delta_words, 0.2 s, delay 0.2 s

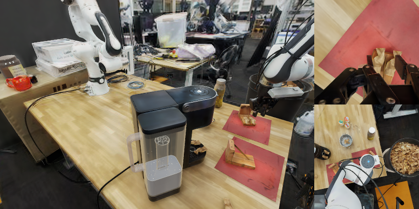R 513 456 671, 0 100 0, -99 0 -12, 41. Camera 542, -1 50 87, 100 2 0

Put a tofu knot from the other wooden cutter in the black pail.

R left 1 down 17 away 3 ccw 1 open 1
